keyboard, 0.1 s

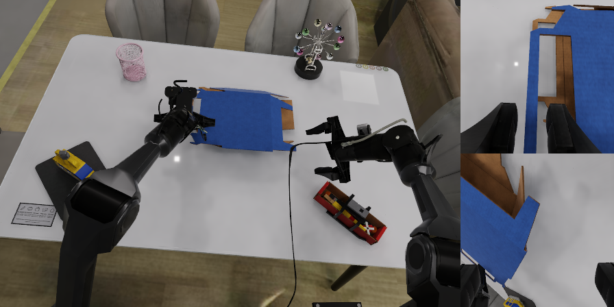R 280 659 408, -52 77 37, 28 56 -78, 87. L -61 725 540, 2 76 65, 100 0 -3, 22. Camera 814, 8 86 51, 100 -9 0

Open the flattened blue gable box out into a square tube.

L> f1 s3
